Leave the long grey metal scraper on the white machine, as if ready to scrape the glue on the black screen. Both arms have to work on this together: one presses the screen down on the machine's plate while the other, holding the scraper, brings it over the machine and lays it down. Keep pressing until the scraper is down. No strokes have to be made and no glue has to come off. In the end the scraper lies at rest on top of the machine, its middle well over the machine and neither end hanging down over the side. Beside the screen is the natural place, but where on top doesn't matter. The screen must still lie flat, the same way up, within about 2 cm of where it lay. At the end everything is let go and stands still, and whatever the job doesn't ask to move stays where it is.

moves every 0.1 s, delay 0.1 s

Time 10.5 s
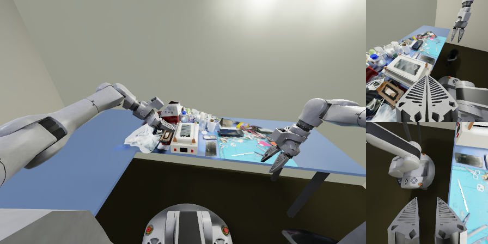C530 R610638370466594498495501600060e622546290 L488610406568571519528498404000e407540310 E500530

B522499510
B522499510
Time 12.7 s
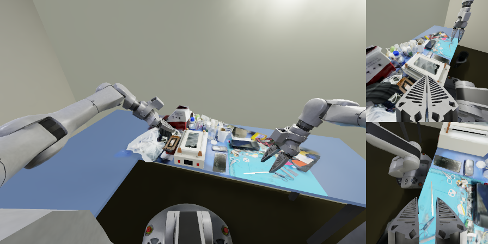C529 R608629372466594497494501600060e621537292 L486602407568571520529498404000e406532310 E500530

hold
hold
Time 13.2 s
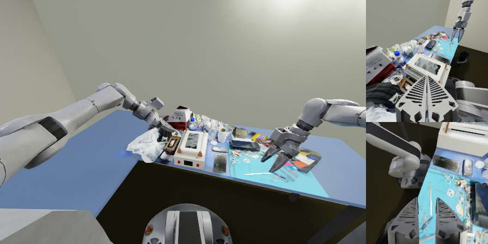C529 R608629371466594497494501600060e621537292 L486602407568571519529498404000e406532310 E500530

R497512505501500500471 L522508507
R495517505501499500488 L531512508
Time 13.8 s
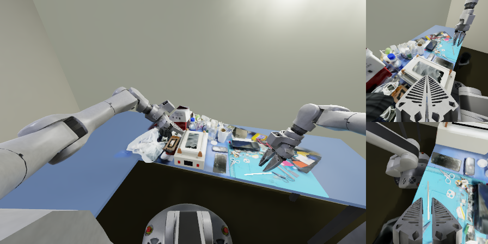C529 R606638373466594497493500600029e617541295 L501608411568571519529498404000e416534316 E500530

R495509509 L524511510
R494511507 L527513507
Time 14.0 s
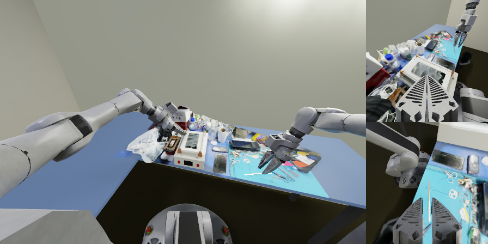C529 R605640374466594498493500600029e616541296 L504611413567571520530498405000e419533318 E500530

R496510501 L519508504
R496510500 L513509503
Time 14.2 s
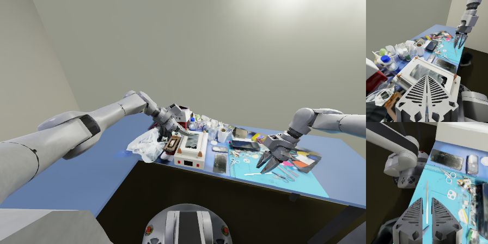C529 R605642375466594498493499600029e614542298 L509613414568571519529498404000e424533320 E500530

R497510500 L510512504
R496510499 L510513503
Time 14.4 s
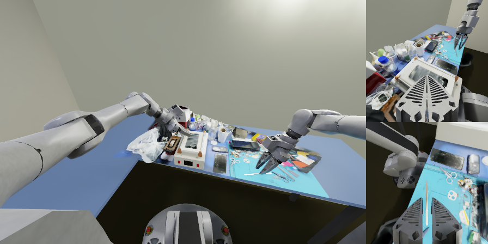C529 R604643375466594498493500600029e614543298 L511615414568571519529498404000e426533321 E500530

R497507499 L507509502
R498506499 L505507501
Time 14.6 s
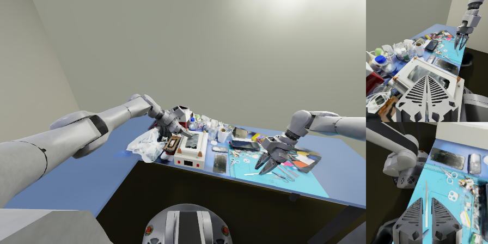C529 R604645376466594498493500600029e613543298 L513617415568570519529498404000e429533321 E500530

R498506499e499497503 L503507501
R498506499e499496503 L503508501
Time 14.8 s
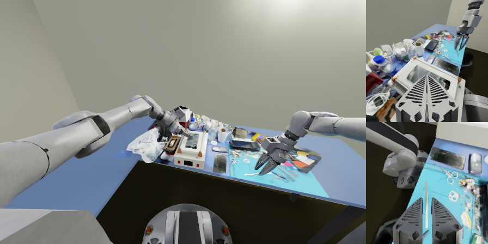C529 R603646375466594497493500600029e613544299 L514618415568570519529498404000e430534322 E500530

R499498506 L502506501
R500500500 L500500500 B500500500
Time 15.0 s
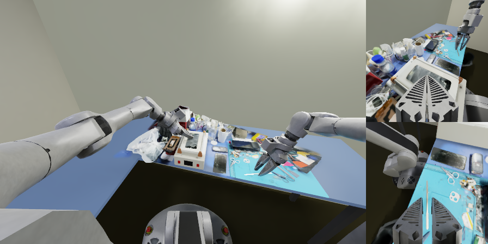C529 R603646375466594498493500600029e613543298 L514620415568570519529498404000e431534322 E500530

R500500500 L500500500
hold
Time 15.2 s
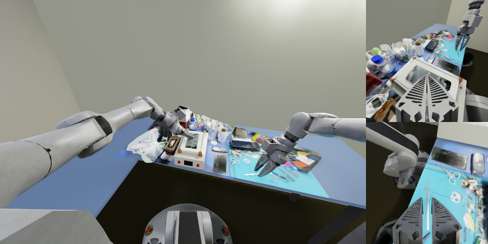C529 R603646374466594497493500600029e613544298 L514619415568570519529498404000e431534322 E500530

L499502500
hold
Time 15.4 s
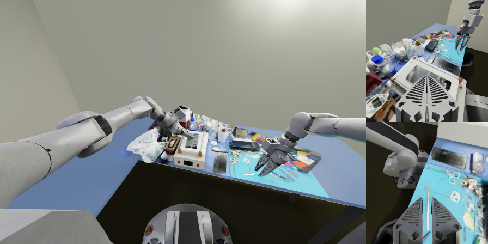C529 R603646375466594498493500600029e613543298 L514619415568570519529498404000e431534322 E500530

hold
L499502500
L499502500
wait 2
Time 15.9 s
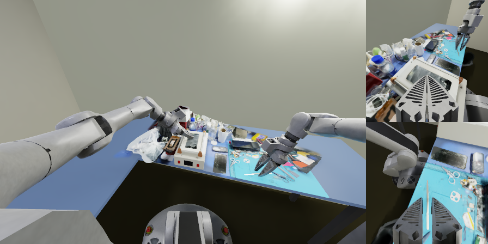C529 R603646375466594498493500600029e613543298 L514620415568571520529498404000e431534322 E500530

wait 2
R500501500 L500502500
L500502500
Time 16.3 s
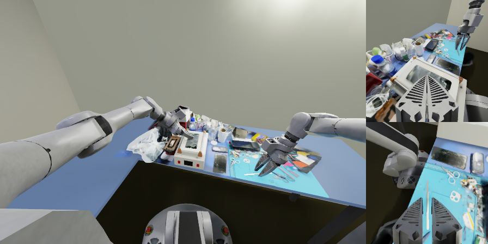C529 R603646375466594498493500600029e613544298 L514620415568571520529498404000e431534322 E500530

L500502500
R500501500 L500502500
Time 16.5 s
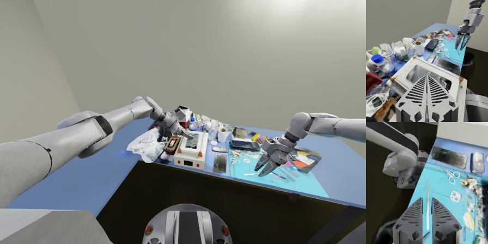C529 R603647375466594498493500600029e613544298 L514620415568571520529498404000e431534322 E500530

L501502500
R500502500 L501502499
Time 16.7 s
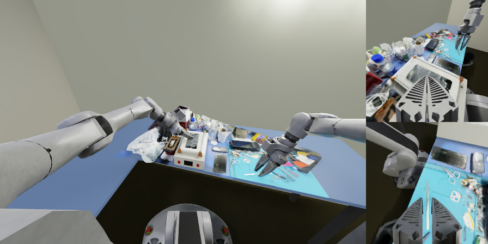C529 R603647375466594498493500600029e613544298 L514620415568571520529498404000e431534322 E500530

Re498496504 L501502499
Re498495504 L501503500
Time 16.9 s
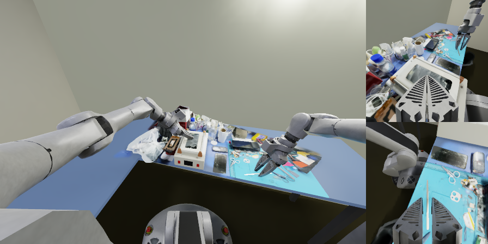C529 R603647375466594498493500600029e613544298 L514621415568571520529498404000e432534322 E500530

R500499501 L500503500
R500500501 L501502500
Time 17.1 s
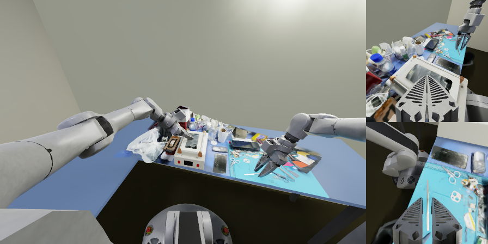C529 R603647375466594498493500600029e613543299 L514621415568571520529498404000e432534322 E500530

R500501500 L501501500
L501502499
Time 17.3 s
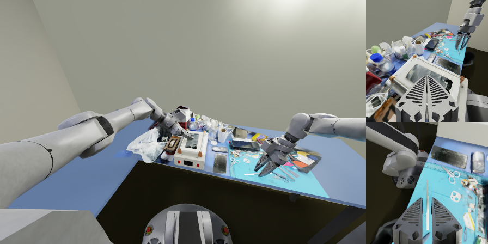C529 R603647375466594498493500600029e613543299 L514622416568571520529498404000e432534322 E500530

R500502499 L500502499
L500502499
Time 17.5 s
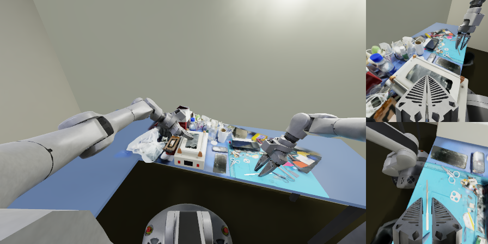C529 R603647375466594498493499600029e613543299 L514622416568571520529498404000e432534322 E500530

L500502499
L500502499
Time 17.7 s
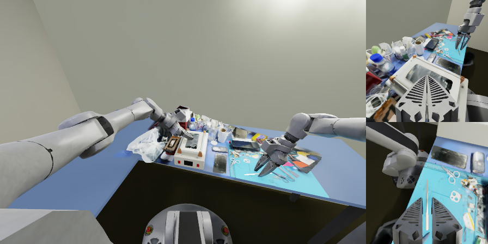C529 R603647375466594498493499600030e613543299 L514622416568571520529498404000e432534322 E500530

L500502499
L500502499
L500502499
L499502499
L499502499
L500502499
L500502499
L499502499
L499502499
L500502499
L500503499
L499503499
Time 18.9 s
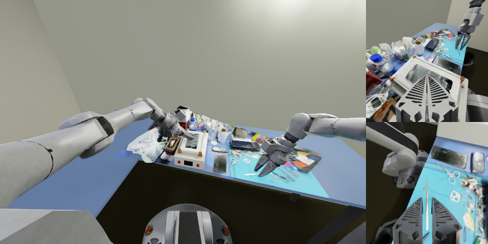C529 R603647375466594498493499600030e613543299 L514622416568571520529499404000e432534322 E500530

L499504499
L499504499
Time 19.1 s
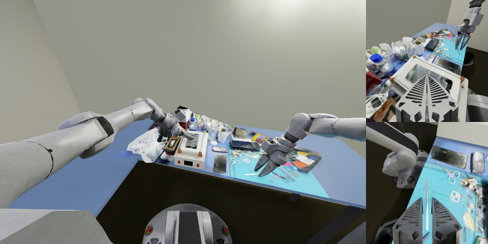C529 R603647375466594498493499600030e613543299 L514622416568570520529499404000e432534322 E500530

L499504499
L499504499
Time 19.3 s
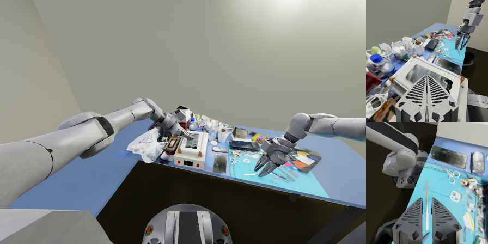C529 R603647375466594498493499600030e613543299 L514622416568570520529499404000e432534322 E500530

L499504499
L499504499
L499504499
L499504499
L499504499
L499504499
L499504499
L499504499
L499504499
L499504499
L499504499
R500501499499500500492 L499504499
R500502499499500500492 L499504499
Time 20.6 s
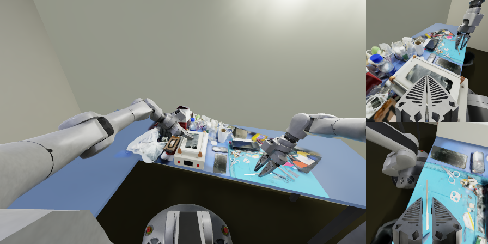C529 R603647375466594498493500600028e612543299 L514622416568570520529499404000e432534322 E500530

R500501500500500500474 L499504499
R500501500500500500479 L499504499
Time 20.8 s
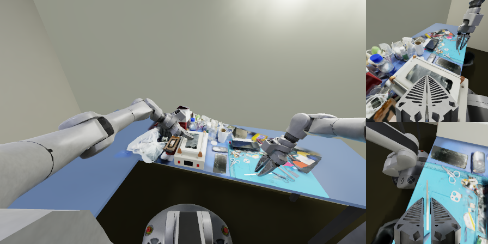C529 R603647375466594498494500600013e612543299 L514622416568570520529499404000e432534322 E500530

R500500499500500500495 L499504499
R500500499500500500495 L499504499
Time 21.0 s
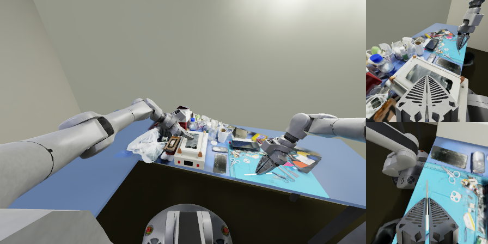C529 R603647375466594498493500600006e612543299 L514622416568570520529499404000e432534322 E500530

R501500500499500500495 L499504499
R501496500 L499504499
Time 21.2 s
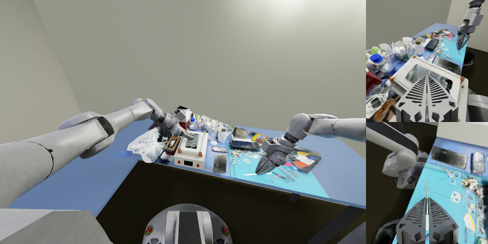C529 R603647375465594498493500600006e613543299 L514622416568570520529499404000e432534322 E500530

R499492500e507490498 L499504499
R499480502500504500495 L499504499
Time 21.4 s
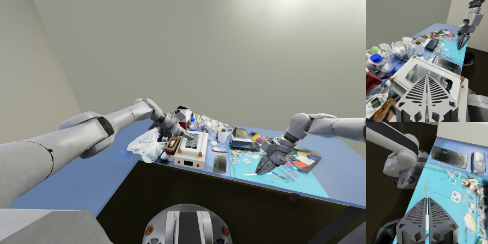C529 R603647374466594497493501600006e613542299 L514622416568570520529499404000e432534322 E500530

R498468509502509500495 L499504499
R494461511502515500495 L499504499
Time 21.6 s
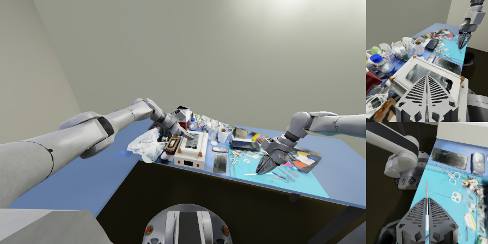C529 R603645373466594497495502600006e615540298 L514622416568570520529499404000e432534322 E500530

R492458511501519499495 L499504499
R487458515501521500495 L499504499
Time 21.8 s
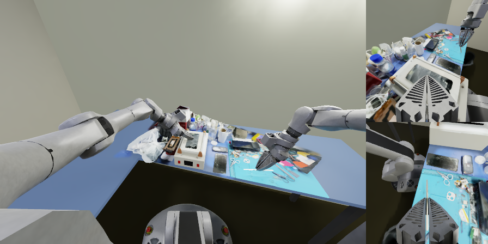C529 R600637375466594502508501600006e621532293 L514622416568570520529499404000e432534322 E500530

R483461517501521500495 L499504499
R479466518500520500495 L499504499
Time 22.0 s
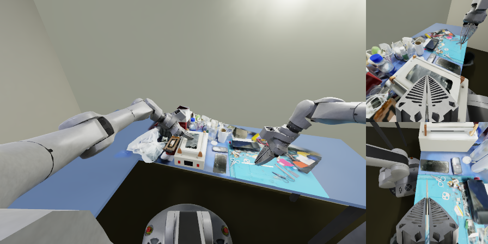C529 R597630377467594507523501597006e624528289 L514622416568570520529499404000e432534322 E500530

R475467521501520500495 L499504499
R473471522501519500495 L499504499
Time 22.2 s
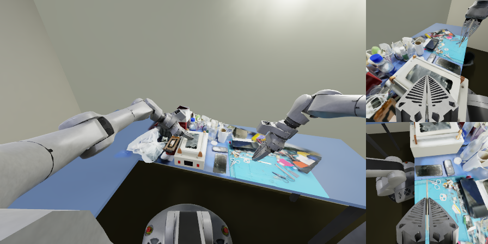C529 R594625379468594510534501594006e625526289 L514622416568570520529499404000e432534322 E500530

R473475520501518500495 L499504499
R481483515501512500495 L499504499
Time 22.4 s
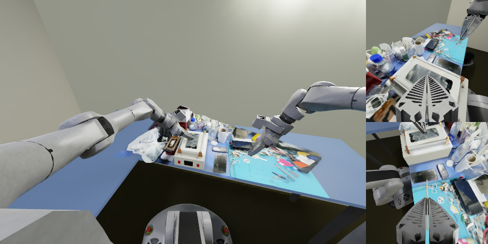C529 R587619384470594516550501587006e625523290 L514622416568570520529499404000e432534322 E500530

R481486514500512500495 L499504499
R474485519500516500495 L499504499
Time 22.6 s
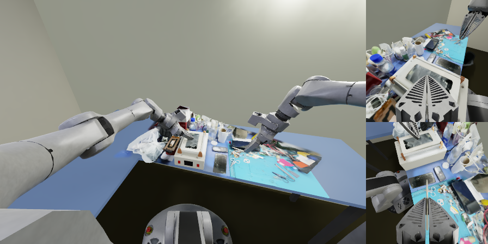C529 R584616386472594519558501582006e624522292 L514622416568570520529499404000e432534322 E500530

R479489514500511500495 L499504499
R478493511500511500495 L499504499
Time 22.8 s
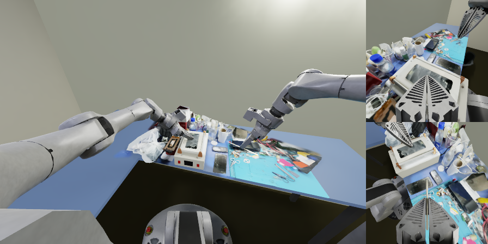C529 R579613390474594522566500575006e622522296 L514622416568570520529499404000e432534322 E500530

R473491516500516500495 L499504499
R479495511499511500495 L498504499
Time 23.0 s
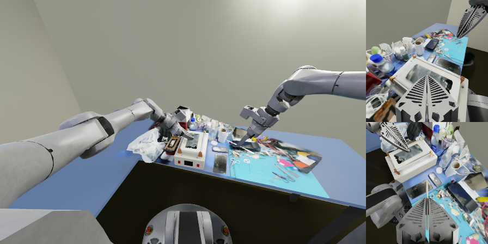C529 R574611393476594525573500568006e619522299 L515622416568570520529499404000e433534322 E500530

R479499511499511500495 L498504499
R473495517500516500495 L498504499
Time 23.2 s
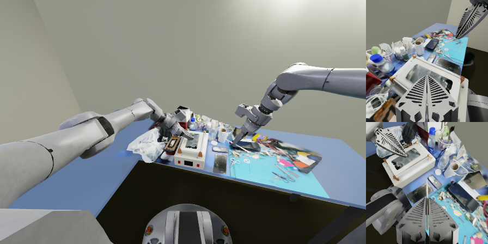C529 R570610395478594527579501562006e616523303 L515622416568570520529499404000e433534322 E500530

R478498511499512500495 L499504499
R478501511499512500495 L499504499
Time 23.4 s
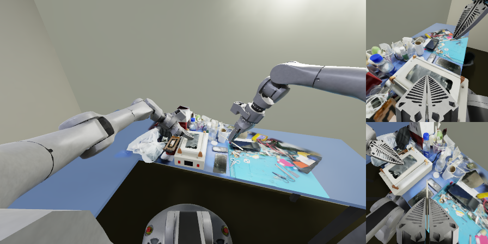C529 R565609398481594529585501553006e612524306 L515622416568570520529499404000e433534322 E500530

R472498517500516500495e479499519 L498504499
R477498514500511500495e484494514 L498504499
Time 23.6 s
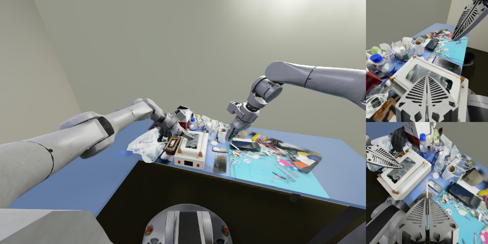C529 R560610399484594530590501544006e609525309 L515622416568570520529499404000e433534322 E500530

R478494519502512500495 L498504499
R471494522502517500495 L498504499
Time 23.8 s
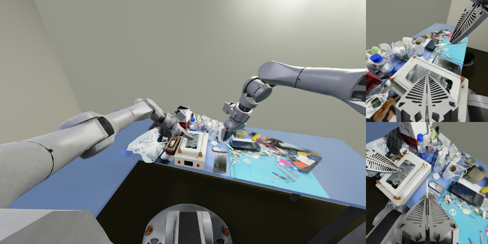C529 R555610401487594531593501537006e605524312 L515622416568570520529499404000e433534322 E500530

R477498516501512500495 L499504499
R476501514500512500495 L499504499
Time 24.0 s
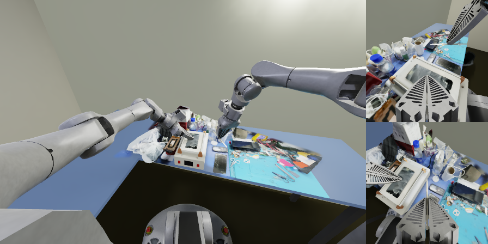C529 R550608405491594533596500527006e601524315 L515622416568570520529499404000e433534322 E500530

R471503516500516501495 L498504499
R475503513500512501495 L498504499
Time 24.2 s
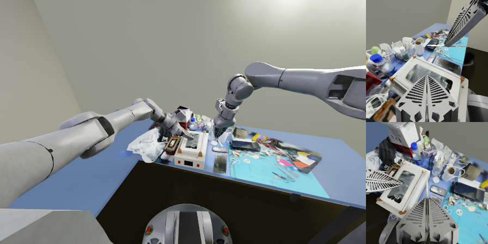C529 R546609407494594534599500517006e597525317 L515622416568570520529499404000e433534322 E500530

R477505511500512500495e479493511 L498504499
R476505512500513500495e476491512 L499504499
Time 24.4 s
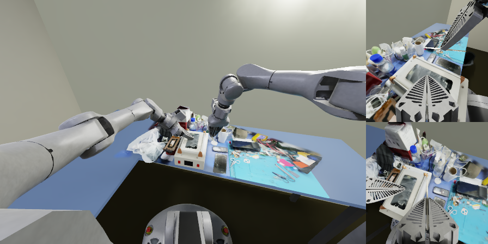C529 R541611409497594533600501509006e592525320 L515622416568570520529499404000e433534322 E500530

R475495518502512501495 L499504499
R485496511502507501495 L498504499
